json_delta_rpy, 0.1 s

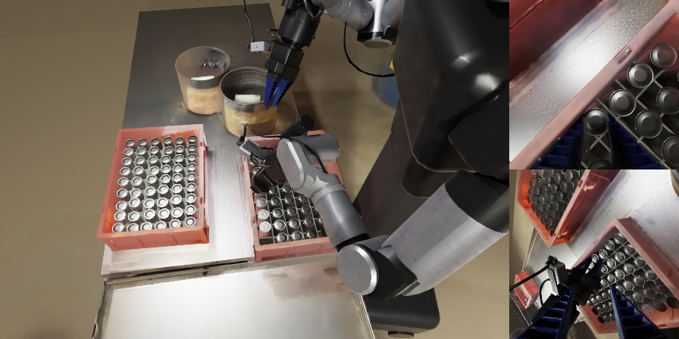R 318 -156 273, 34 49 -80, -45 -67 -60, 46. L 339 -18 86, 43 -26 -87, -52 -86 0, 30. Camera 296 468 860, 6 -57 -82, -99 -10 0

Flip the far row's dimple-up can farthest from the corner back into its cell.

{"right": {"grip": 0.44}, "left": {"position": {"x": 0.6, "y": 0.0, "z": 11.1}, "grip": 0.00}}
